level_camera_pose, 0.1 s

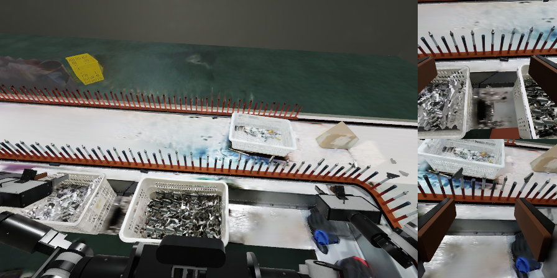R 474 589 322, 16 55 82, 99 -13 -11, 48. L -545 554 335, 6 60 80, 100 1 -8, 74. Camera 1191, 3 71 70, 100 -4 0
R619647331516555582599487489048 L364639334506560580600501492074

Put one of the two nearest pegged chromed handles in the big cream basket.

R614652345522565573597492478048
